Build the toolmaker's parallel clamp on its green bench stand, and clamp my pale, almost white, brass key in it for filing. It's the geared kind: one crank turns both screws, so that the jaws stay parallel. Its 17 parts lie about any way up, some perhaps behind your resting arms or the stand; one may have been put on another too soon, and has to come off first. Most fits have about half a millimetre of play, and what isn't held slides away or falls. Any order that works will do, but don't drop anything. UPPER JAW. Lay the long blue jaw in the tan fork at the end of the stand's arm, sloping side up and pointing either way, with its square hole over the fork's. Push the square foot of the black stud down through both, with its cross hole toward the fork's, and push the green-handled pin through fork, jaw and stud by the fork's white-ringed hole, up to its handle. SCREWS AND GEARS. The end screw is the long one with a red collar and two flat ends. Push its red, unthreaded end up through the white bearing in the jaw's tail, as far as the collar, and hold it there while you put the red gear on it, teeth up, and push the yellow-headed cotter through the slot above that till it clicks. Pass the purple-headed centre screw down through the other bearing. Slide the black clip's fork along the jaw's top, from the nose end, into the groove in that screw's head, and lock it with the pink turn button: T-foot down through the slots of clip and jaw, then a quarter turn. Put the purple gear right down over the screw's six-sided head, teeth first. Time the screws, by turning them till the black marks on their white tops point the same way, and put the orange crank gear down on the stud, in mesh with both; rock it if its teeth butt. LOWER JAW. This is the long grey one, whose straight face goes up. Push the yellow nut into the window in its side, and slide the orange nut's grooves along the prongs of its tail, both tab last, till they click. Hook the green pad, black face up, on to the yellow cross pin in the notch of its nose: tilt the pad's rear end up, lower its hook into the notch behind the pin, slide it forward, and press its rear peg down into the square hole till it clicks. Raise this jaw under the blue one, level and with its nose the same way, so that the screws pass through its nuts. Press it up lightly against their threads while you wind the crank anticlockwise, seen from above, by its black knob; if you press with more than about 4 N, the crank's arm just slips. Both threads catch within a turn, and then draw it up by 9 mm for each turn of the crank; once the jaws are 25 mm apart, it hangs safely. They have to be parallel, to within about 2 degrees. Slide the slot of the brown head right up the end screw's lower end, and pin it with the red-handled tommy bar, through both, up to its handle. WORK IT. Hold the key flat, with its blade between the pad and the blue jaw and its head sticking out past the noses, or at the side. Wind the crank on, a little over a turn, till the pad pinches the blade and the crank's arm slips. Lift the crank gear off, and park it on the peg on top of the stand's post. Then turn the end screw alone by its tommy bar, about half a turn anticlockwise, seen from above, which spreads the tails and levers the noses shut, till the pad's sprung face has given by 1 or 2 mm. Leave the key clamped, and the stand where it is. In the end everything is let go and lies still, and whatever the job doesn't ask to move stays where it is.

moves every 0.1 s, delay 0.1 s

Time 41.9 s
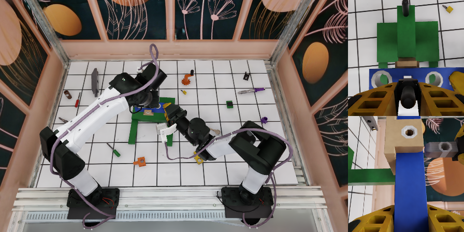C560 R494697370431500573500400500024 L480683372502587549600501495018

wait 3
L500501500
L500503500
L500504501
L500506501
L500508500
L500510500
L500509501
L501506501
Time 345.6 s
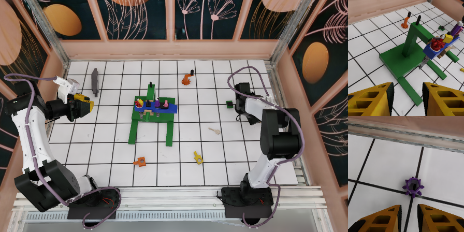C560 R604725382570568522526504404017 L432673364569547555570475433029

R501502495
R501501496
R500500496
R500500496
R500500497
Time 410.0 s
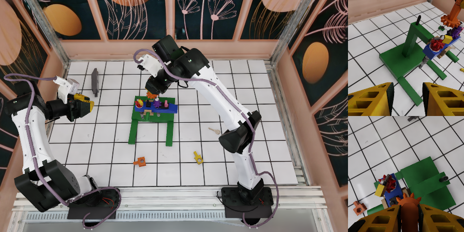C560 R481666376442578525545505589018 L432673364569547555570475433029

R495464494510502509490
R494465493509502509490
R494467492509502509490
R493468491508501509490
R493470490508501509490
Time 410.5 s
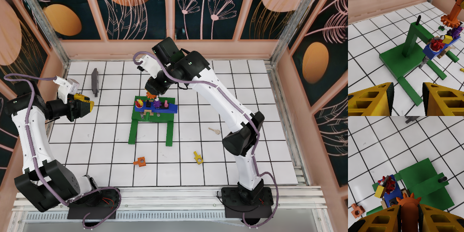C560 R481666375442577528546503589018 L432673364569547555570475433029

R494471489507501508490
R495470490507501508490
R497467496508502509490
R498467496508502508490
R497468495508502508490
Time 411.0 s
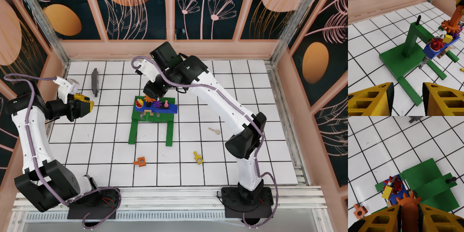C560 R479668373441576527545503589018 L432673364569547555570475433029

R497469494508502508490
R497469494507502508490
R498470494507502507490
R499471496507503507490
R498473496508503507490
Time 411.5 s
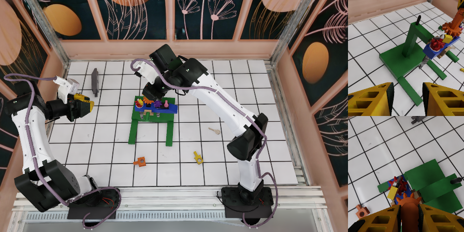C560 R478668371440576527545504589018 L432673364569547555570475433029

R497475495508503507490
R497476497508503506490
R498475500507503506490
R498475502507503505490
R499475502507503505490
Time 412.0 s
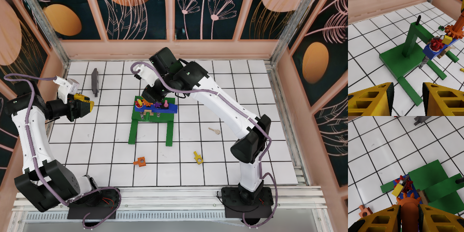C560 R478668369439574527544504590018 L432673364569547555570475433029

R499475502507503505490
R499475502507503505490
R499476502507503505490
R499476503506502506490
R499479503506501505490
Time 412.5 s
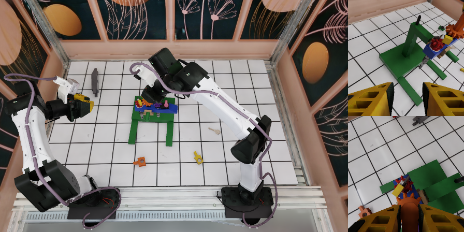C560 R478667368439574529546503589018 L432673364569547555570475433029

R498485504504501504490
R497491504503500503490
R497496503
R498497503
R499498502
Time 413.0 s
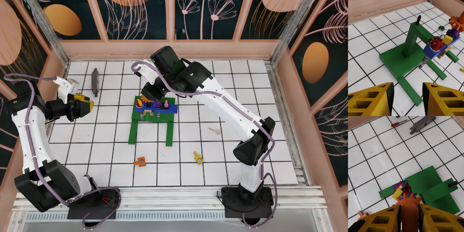C560 R478663369437570533547501588018 L432673364569547555570475433029

hold
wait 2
R501503502
R502506504
R502506504
R502511502
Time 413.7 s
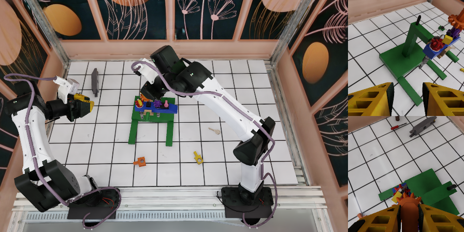C560 R477662369436569534547500588018 L432673364569547555570475433029

R503515501
R504516501
R505516501498499499490
R504516501
R504514500
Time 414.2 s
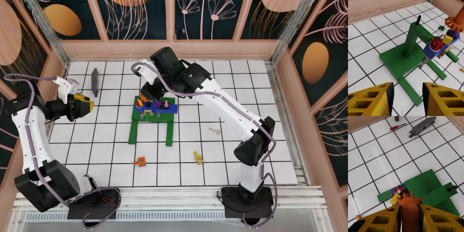C560 R477664370436569534547500588018 L432673364569547555570475433029

R503511499
R502508498
R503508498498498499490
R503509497498498499490
R504509497498498499490
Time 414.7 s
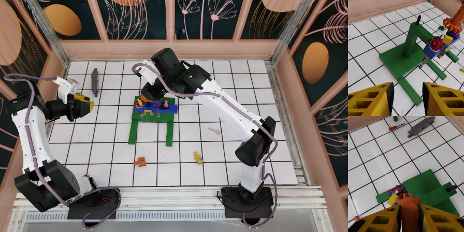C560 R477665371436568535547500588018 L432673364569547555570475433029

R503508497498498499490
R501504498
R500502498
R500501499
hold
